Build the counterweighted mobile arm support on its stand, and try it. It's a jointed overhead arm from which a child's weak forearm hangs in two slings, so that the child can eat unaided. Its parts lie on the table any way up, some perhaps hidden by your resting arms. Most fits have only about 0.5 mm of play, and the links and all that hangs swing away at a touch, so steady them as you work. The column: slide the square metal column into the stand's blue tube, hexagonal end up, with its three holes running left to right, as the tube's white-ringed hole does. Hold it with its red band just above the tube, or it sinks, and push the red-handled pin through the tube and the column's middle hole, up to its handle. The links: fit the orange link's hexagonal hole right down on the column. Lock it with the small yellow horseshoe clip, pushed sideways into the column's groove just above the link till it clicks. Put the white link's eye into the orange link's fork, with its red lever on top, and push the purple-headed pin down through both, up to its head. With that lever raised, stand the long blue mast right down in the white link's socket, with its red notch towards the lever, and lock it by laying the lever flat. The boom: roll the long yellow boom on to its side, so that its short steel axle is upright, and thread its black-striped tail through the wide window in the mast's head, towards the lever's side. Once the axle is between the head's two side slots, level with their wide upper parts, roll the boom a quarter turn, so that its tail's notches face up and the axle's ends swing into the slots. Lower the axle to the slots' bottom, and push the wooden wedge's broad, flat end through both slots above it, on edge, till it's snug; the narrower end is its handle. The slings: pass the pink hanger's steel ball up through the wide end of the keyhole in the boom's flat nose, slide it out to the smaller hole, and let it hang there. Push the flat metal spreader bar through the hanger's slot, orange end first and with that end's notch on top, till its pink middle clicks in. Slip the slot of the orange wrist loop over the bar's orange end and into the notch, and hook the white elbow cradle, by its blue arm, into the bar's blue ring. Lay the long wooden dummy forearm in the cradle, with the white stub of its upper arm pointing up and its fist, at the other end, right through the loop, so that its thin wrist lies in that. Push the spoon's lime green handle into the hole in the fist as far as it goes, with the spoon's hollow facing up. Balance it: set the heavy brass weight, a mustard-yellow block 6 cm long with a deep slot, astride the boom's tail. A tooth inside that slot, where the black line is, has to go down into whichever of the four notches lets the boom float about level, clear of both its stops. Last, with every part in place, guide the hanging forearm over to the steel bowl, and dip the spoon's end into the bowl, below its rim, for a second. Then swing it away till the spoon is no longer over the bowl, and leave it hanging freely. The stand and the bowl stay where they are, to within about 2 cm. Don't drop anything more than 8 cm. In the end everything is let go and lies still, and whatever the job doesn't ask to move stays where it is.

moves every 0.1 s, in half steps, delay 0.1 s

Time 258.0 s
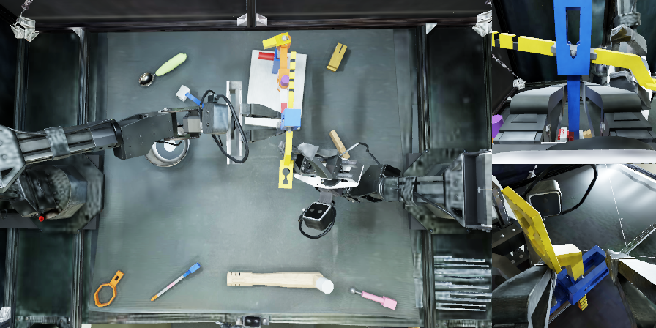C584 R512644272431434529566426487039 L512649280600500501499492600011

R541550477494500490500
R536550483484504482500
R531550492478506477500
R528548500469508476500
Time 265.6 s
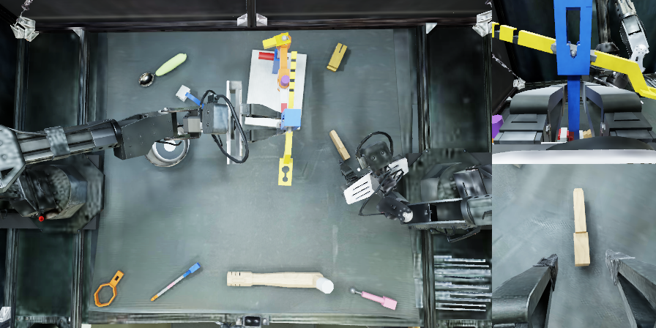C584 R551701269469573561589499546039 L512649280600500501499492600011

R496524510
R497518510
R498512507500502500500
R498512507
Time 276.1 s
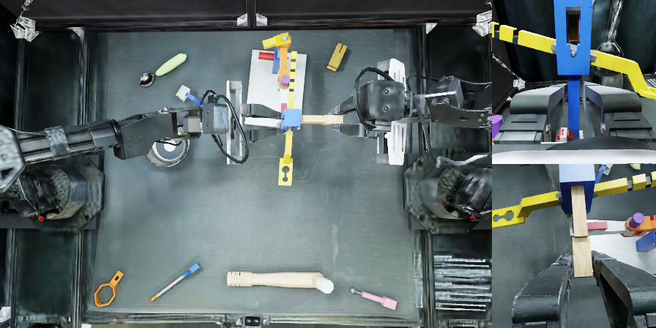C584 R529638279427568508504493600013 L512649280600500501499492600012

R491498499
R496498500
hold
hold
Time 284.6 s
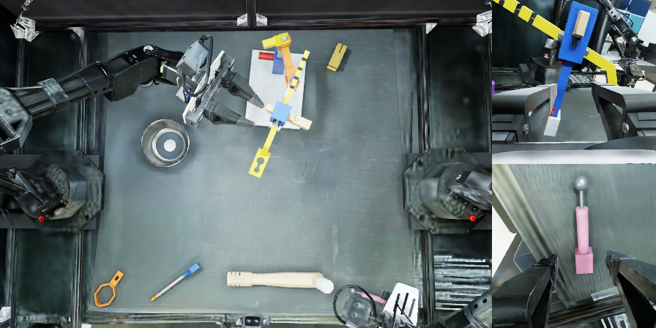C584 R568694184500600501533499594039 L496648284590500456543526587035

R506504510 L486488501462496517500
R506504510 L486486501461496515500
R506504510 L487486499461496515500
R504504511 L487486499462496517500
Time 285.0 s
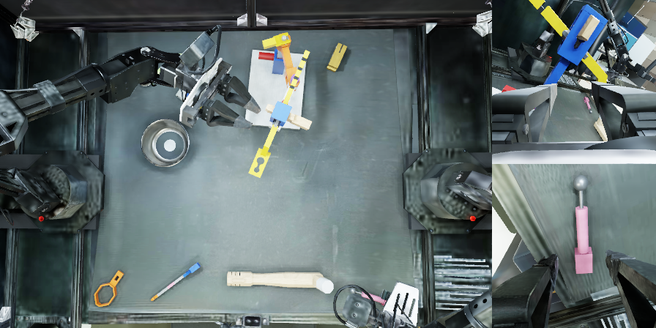C584 R568694185500600501533499594039 L495646283589500455538552576035

R503502507 L488486496462496517500
L488486498462496517500
L488486496462498517500
L489486494462498517500
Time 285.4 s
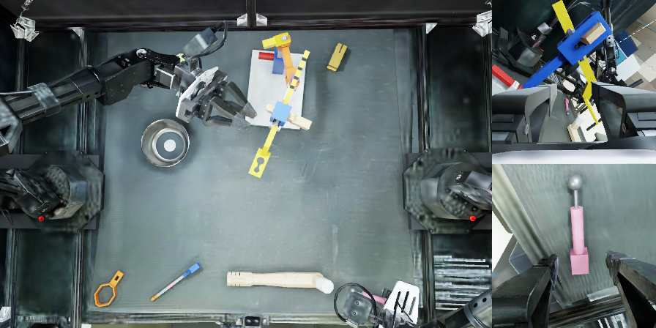C584 R569695185501600502533498594039 L494645283589499455531574559035

L489488494461498515500
L489488494462498517500
L490488496468498513500
L490490497476498510500
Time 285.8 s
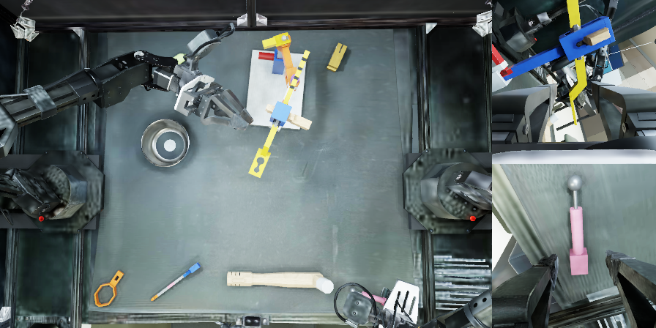C584 R569695186501600502533498594039 L493643282589499454521590538035

L492492501485496506500
L494492502493496503500
L495494504
L495496504
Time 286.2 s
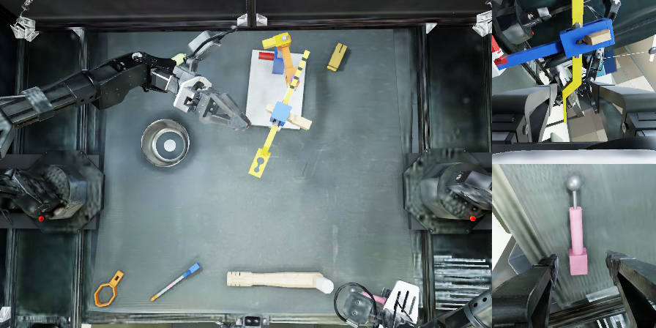C584 R569695186501600502533498594039 L493643281589498454517594529035

L495496504
L496496506
L495496504
L496496506
L496496506
L496496506
L496496506
L496496506
L496498506
L498498505
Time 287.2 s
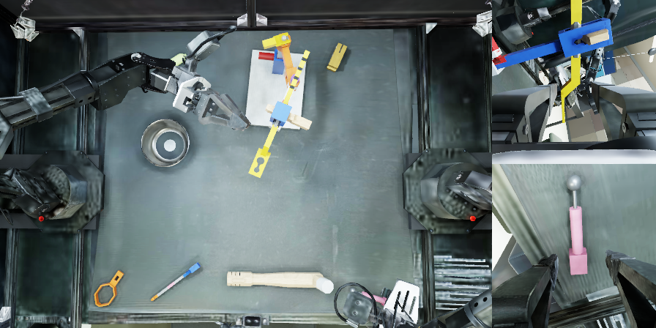C584 R569695186501600502533498595039 L492642281589498455517594529035

L498500505
L498500505
L500500504
L500500504
L500498504
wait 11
R500524500 L515500488501496504500
R499542498 L528498478504490509500
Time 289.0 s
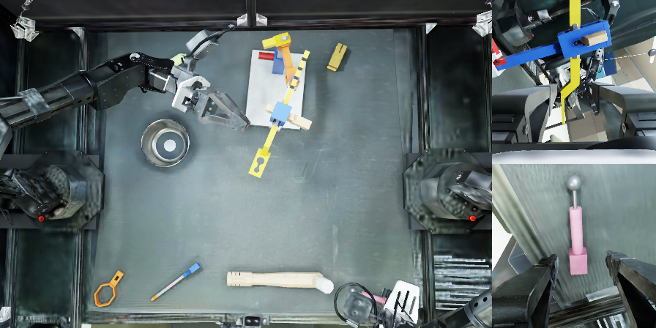C584 R569695186501600502533498595039 L492642282590498456517594530035

R500542500 L526498474503492507500
R503542501 L528498467500498506500
R503542501 L528500474500498504500
R503540503 L528498478
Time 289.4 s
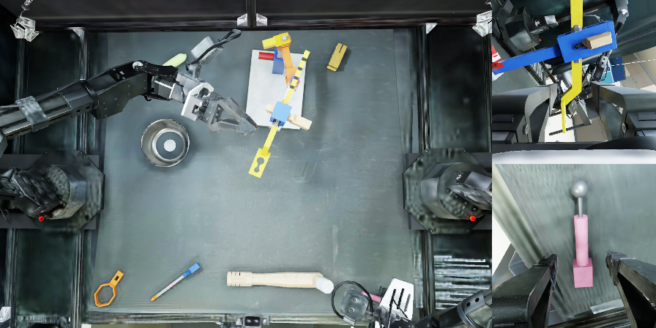C584 R568701185500600501533499595039 L497642279592503461511594532035

R504534505 L528494478
R504528505 L526492483
R504524505 L526494485
R504522505 L525498486
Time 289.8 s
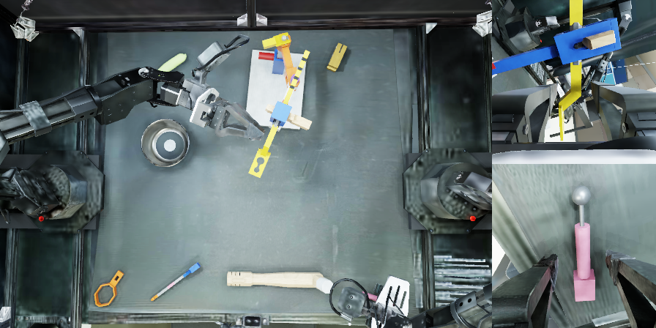C584 R568705185500600501533499595039 L500642277592503462510594533035

R503518503 L521500487
R504516505 L521500487
R503514503 L523500487
R504512505 L519500488
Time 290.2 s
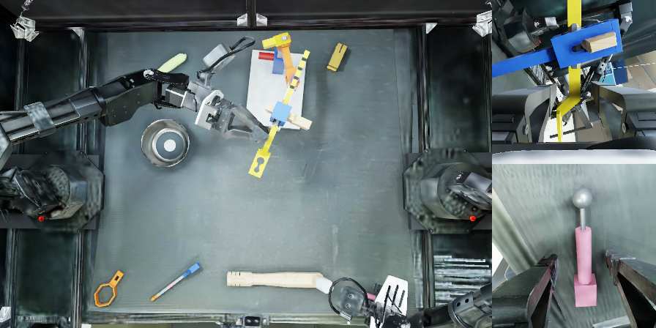C584 R568706185500600501533499595039 L502642276592503462510594533035

R504512505 L513500489
R504510505 L510500494
R504510505 L510502494
R504508505 L509500494
R504508505 L509500494
R504508505 L509500494
R504510505 L508502493
R504510505 L508502493
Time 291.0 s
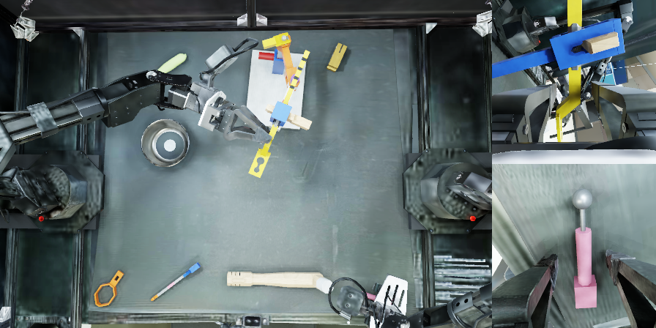C584 R568707185500600501533499595039 L503642276592503462510594533035

R503508503 L508498493
R501506504 L506498493
R501506504 L506500493
R503506503 L506502493
R503506503 L506500493
R503506503 L506500493
R501506504 L506498493
R501506504 L504500494
R501506504 L503500497
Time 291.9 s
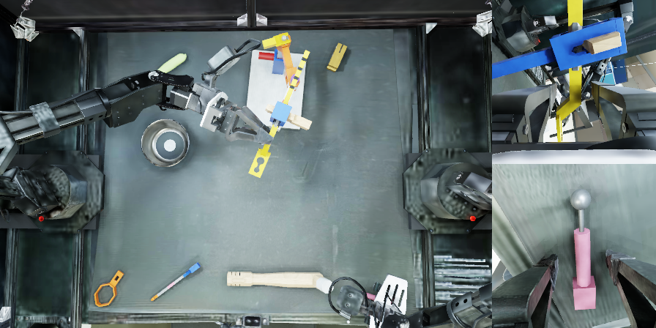C584 R569707185500600501533499595039 L504642275592503461510594533035

R501506504
R503506503
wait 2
R501502502501500497461 L500498500500500500465
R501502502502500499461 L502498499500500500465
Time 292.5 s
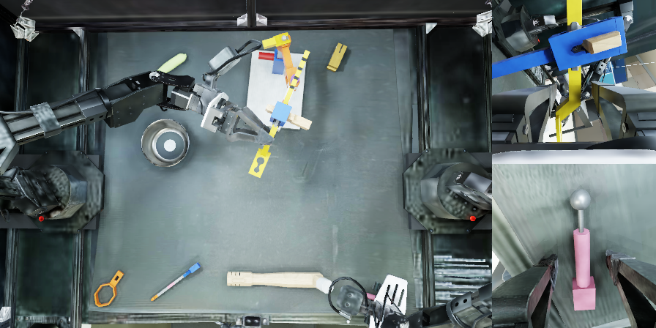C584 R569707185501600502532498595032 L504642275592503461510594533028

R499502498500500500474 L500500500498500501479
R499502496500500500489 L500500500498500501489
R499502496500500500489 L500500500500500500489
R499504498500500500489 L500500500500500500489
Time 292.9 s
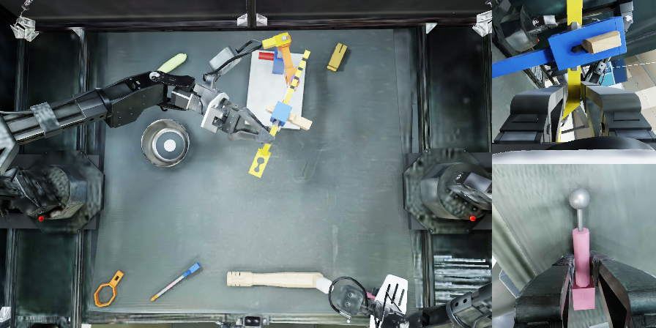C584 R569707186501600502532497595012 L504642275592503461510594532011

R499502496
R499502496
R499502496
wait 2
R499502496
R499502496
R499502496
R499502496
hold
R499502496
R499502496
R499502496
R499484496
R499466496
R498450501
R491436499500502504490
R480428521506508509490
R469424542513512512490
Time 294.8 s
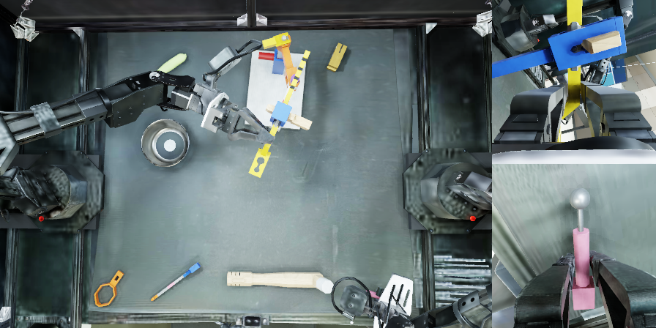C584 R570702188502600506532494594012 L504642275592503461510594532011

R456436556519516514490
R445450563522520517490
R450464552519518516490
R443474546521518515490
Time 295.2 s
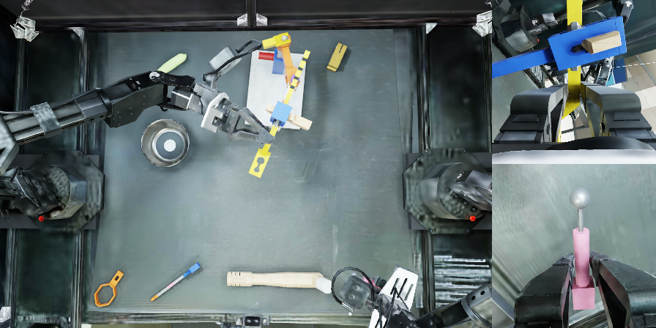C584 R564695198497598519541484590012 L504642275592503461510594532011

R434480545524520516490
R440488539520518513490
R440490543521518515490
R435488547524520516490
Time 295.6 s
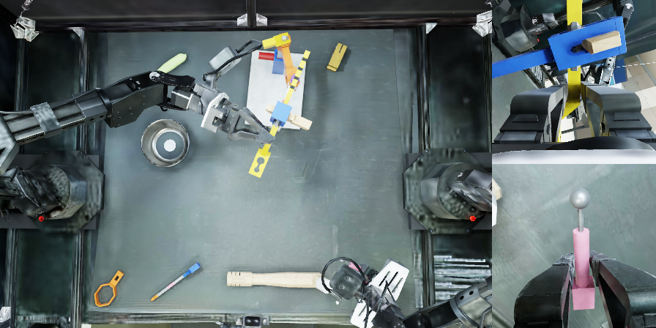C584 R556693206492594533551475582012 L504642275592503461510594532011

R441488541520516513490
R440488545523518515490
R436484549524520518490
R443486542521518515490
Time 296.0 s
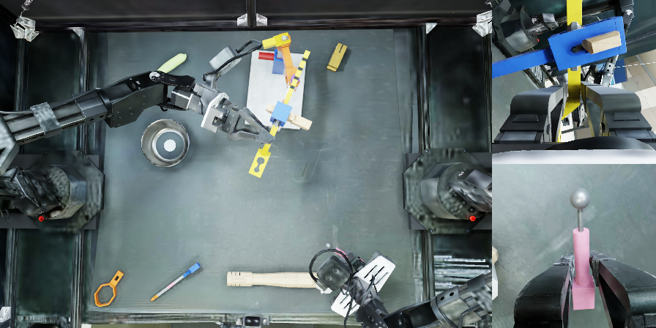C584 R547694214489588547561468573012 L504642275592503461510594532011

R443482546522518517490
R439480552525518520490
R447480545520516518490
R446478547523516519490
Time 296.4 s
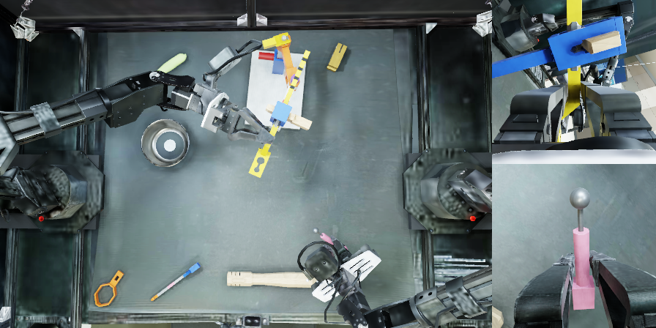C584 R538693222487579560570464562012 L504642275592503461510594532011

R442476553526518522490
R449478546522516517490
R446474549523516519490
R442470555527518524490
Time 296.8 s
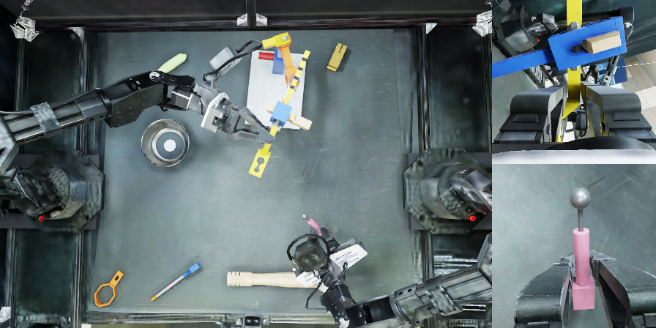C584 R530692230486569572578463550012 L504642275592503461510594532011

R453474544521516522490
R453472549521516522490
R446466554526516526490
R456470546521512522490
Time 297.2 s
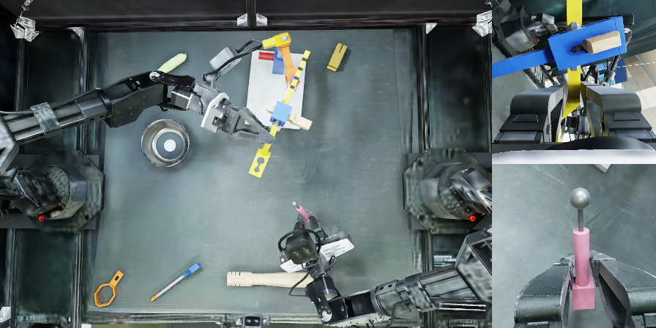C584 R522690238486556581586466538012 L504642275592503461510594532011

R455466548524512523490
R449464555528514528490
R459468544521512522490
R458464547522512523490
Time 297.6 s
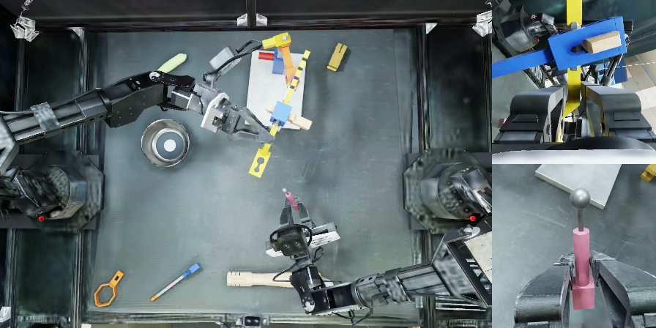C584 R515688246486542590592471528012 L504642275592503461510594532011

R452460551527512530490
R447456562533514534490
R450456565535514534490
R464462544525510525490
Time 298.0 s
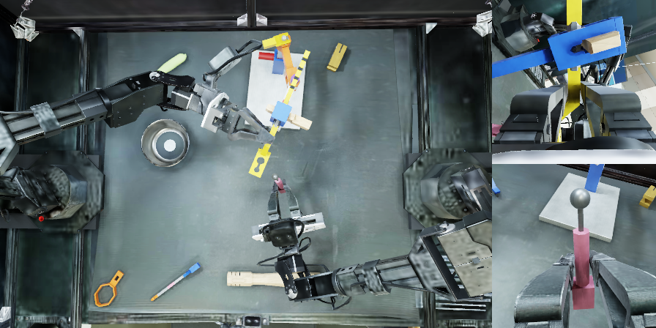C584 R507685255487525596596481518012 L504642275592503461510594532011

R469464536522506523490
R469464531520504524490
R472464533520506524490
R478468526514506520490
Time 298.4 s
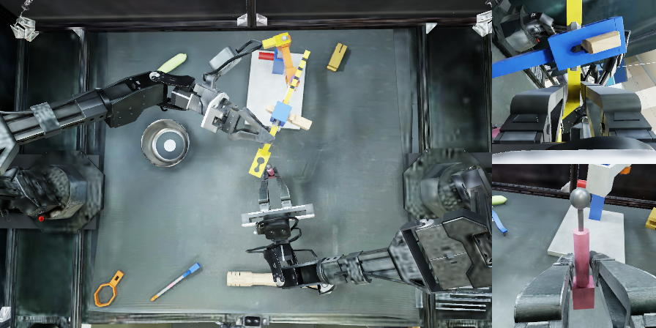C584 R502682262488511599599489513012 L504642275592503461510594532011

R477462524516504519490
R473454524520504522490
R480454519514504520490
R487460511508502514490
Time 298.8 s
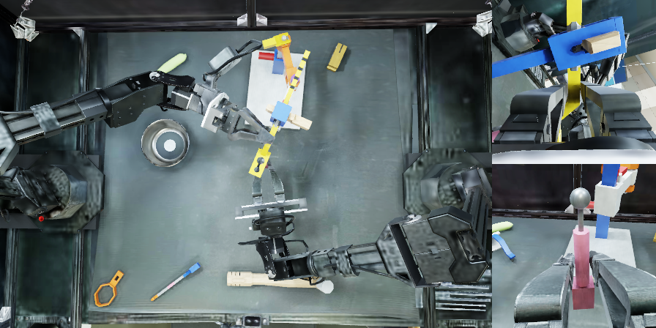C584 R499679266489500599599496511012 L504642275592503461510594532011

R493468505504502509490
R494472502502502510490
R494474502502502510490
R494476502501502508490
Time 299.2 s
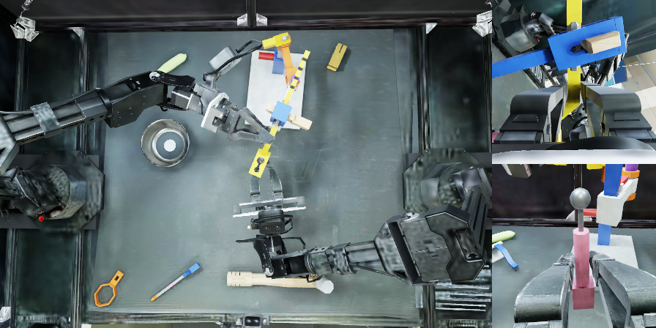C584 R498678267489498599599498511012 L504642275592503461510594532011

R496476501501502508490
R497478503501502508490
R497478503501502508490
R496478501501500508490
R495478504501502508490
R497478503501502508490
R497478503501502508490
R497478503501502508490
R497478503501502508490
R497478503501502508490
R497478503501502508490
R497480503500500506490
R497486503
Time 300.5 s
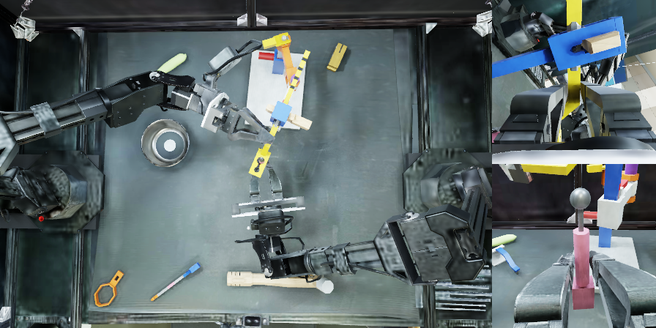C584 R497677267490497599599499510012 L504642275592503461510594532011

R498486501
R500488500
R500488500
R498488501
R498488501
R500488500
R498488501
R498488501
R500488500
R500488500
R497472497
R498456494498502507490
R498456494498502507490
